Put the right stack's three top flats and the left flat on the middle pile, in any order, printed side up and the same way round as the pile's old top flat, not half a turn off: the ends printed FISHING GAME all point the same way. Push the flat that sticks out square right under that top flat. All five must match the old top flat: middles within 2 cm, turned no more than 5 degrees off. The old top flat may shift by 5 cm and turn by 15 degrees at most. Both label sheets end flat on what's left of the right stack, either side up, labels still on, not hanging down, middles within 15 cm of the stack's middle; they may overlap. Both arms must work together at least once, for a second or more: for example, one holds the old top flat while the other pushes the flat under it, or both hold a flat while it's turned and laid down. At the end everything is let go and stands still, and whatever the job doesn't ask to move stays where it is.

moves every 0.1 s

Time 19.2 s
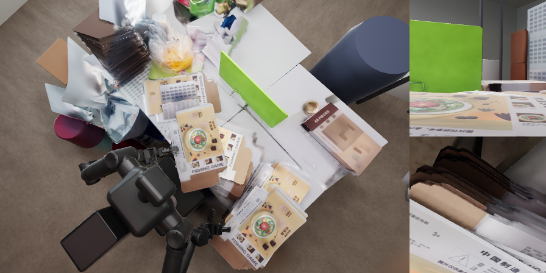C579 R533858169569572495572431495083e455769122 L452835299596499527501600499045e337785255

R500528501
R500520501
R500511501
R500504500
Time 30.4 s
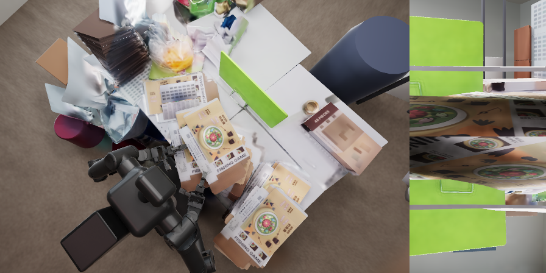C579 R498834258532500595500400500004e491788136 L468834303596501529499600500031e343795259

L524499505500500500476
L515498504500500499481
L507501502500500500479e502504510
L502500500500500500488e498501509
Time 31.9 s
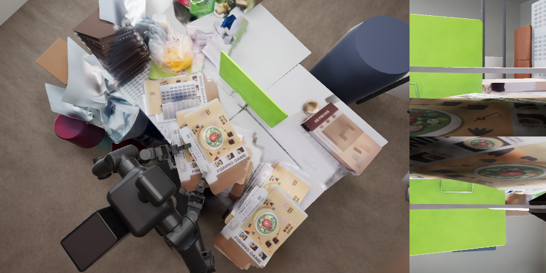C579 R498834259532500595500400500009e491788136 L473834304596501529500600499004e346798263

hold
L500499504
L500499503
L500499503
L500499503
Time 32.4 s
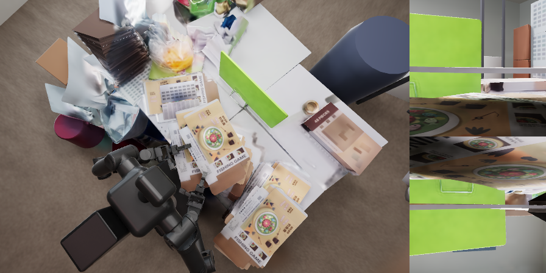C579 R498834259532500595500400500008e491788136 L473834304596501529500600499004e346798263

R499500498500500500517 L500499502
R499500496500500500517
R495500486500500500516
R492500477500500500507
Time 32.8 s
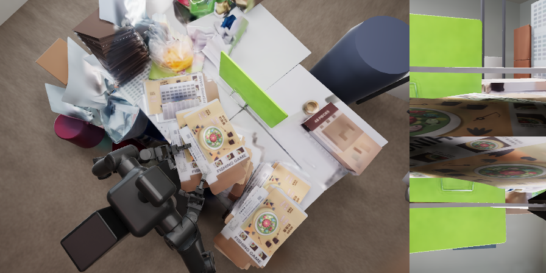C579 R497834255532499595499400499027e492785134 L473834304596501529500600500004e346798263

R492491475 Le497500509
R494481476 Le497499510
R501467480499501501500 L501500497
R508459483500502501500
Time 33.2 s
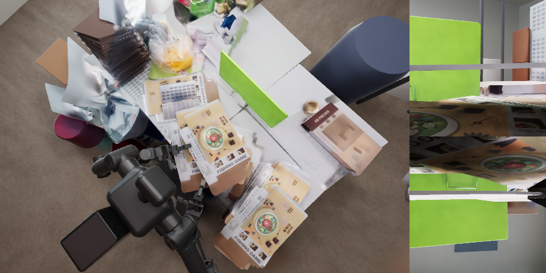C579 R496825246533501594500400500030e496775129 L473833304596499528501600499006e345798265

R521468475501511500509 L492504504501501501495
R531483466500518499508 L485505506501504501494
R536498457500522500514 L474508509500507502493
R540504453500524500510 L467509510500509501493
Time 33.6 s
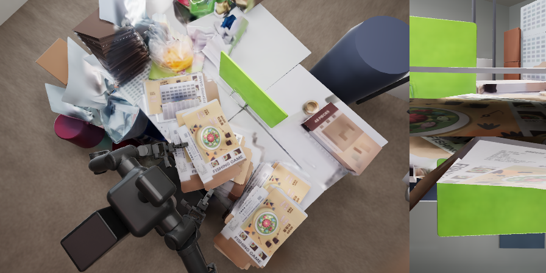C579 R508819233554499584499400499040e498767126 L468834306597499523501600500004e342795270

R538511451499525502515 L464508511500509501500
R535512451499525502511e476498490 L464508511500509501500
R530516450497524506514e475494489 L464507511500509501500
R526521446495524511510 L464508511501509501496
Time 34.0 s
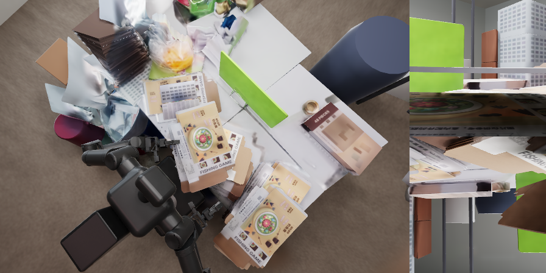C579 R525826209583507555508400502060e489765122 L452836311600499508501600500004e334786283

R521522447494523514513 L472506509501507501496
R518524448494523515509 L480505507500505502496
R515526448494522515512 L490502503499503501496
R514526447494522515509 L496502502
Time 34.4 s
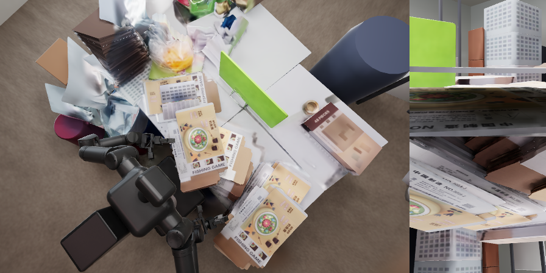C579 R532838187592532524532405504074e480761119 L445838313600500501500600500004e332781289

R512525451494521517511
R511524457495520517507
R506521472497514520505
R502518484499509523500
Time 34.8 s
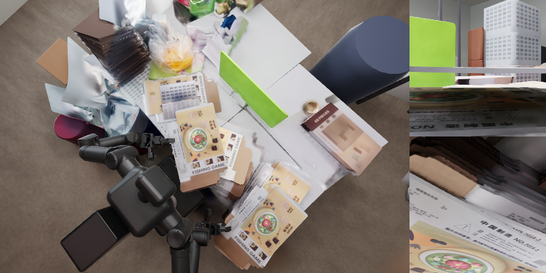C579 R534850171580560499560420499083e474760118 L445838313600500501500600500004e332781290

R501511492500505518500
R501506496501502513500
R500503499500501507500
Re498501500
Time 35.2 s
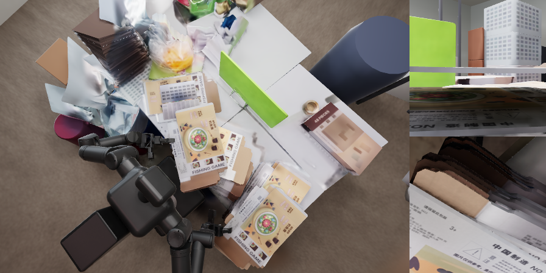C579 R534853169569572496572431496084e476758117 L445838313600500501500600500004e332781290

R500499502
R498500501
hold
hold
R499493503500498495500 L500501500500500502496
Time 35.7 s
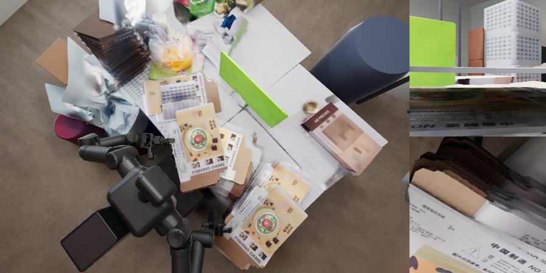C579 R535852170571571496571429496084e476758117 L445838313600501501499600500004e332780290

R500485506500496491500 L499502500500500504496
R497477512501493486500 L498504501501501506508
R498468517501490481500 L497507502501501508500
R493470529501486486500 L499506502500500509514
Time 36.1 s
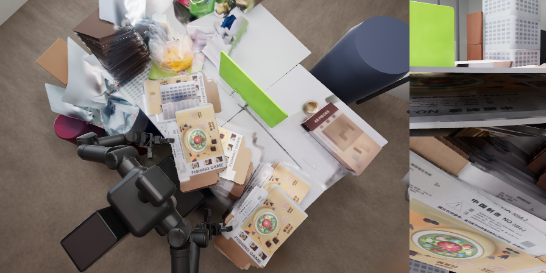C579 R535840176585552506552415503084e476755117 L444840313599510501490599500006e331778291

R492472541502482491500 L501504501500500510509
R492472551502478493500 L502503500500500515519
R490473556502476495500 L503502500500500520514
R487475558502475496500 L502501499501501520517
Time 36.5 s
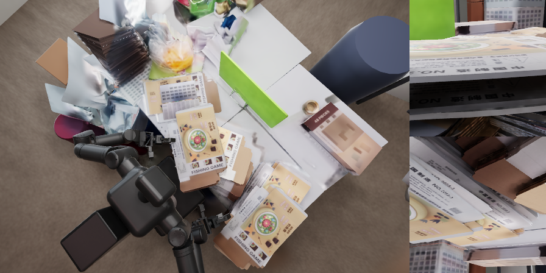C579 R532828197584542535539409515084e492752120 L445843313594534501466594499027e328773293

R485478558501476495500 L501502499501501519510
R481484558499476498493e550506525 L492502500500500513506
R479487559499476501493e544506527 L483500500500500507500
R473493557497477504483 L475503500500501504500
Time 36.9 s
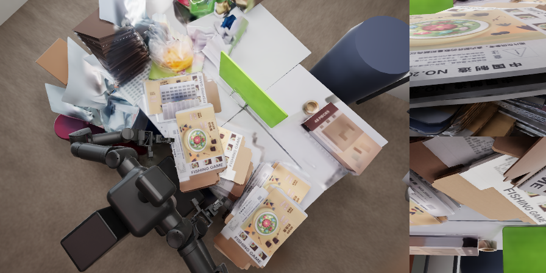C579 R524822221567542561531409528076e509754128 L441843313588548500452588499035e326768293

R471496557494477504487 L473501499
R465501559493476506481 L476503501
R464502562493475505487 L482504501
R474501548496481503487 L490503501
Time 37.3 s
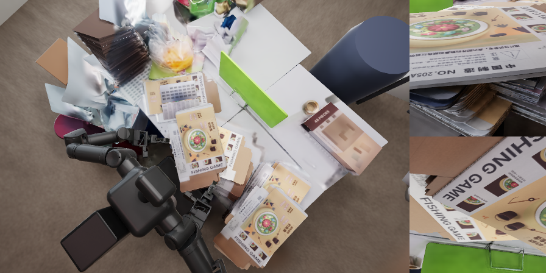C579 R510823243541553574526415546055e507763129 L433843313588548500452588500035e324763291

R487499532498489501493 L495502501
R495499516499495500500 L498502501
R501498505 L498502500
L498502500
